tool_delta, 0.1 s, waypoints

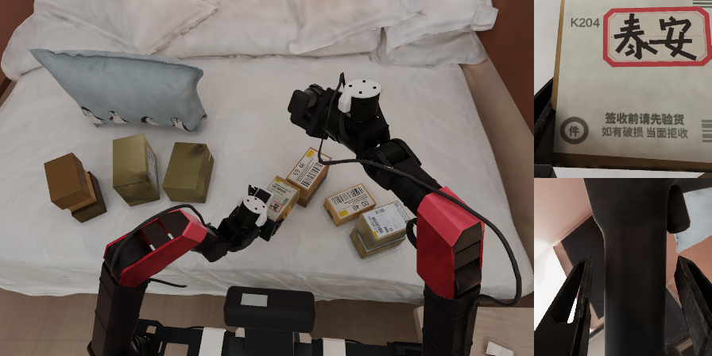R 82 488 499, -45 27 85, -40 79 -47, 44. L -11 779 358, 43 65 63, 83 -1 -55, 77. Camera 919, -2 85 52, 100 2 0

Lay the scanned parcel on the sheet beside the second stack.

R500501500500499498456 L461511518499497508460
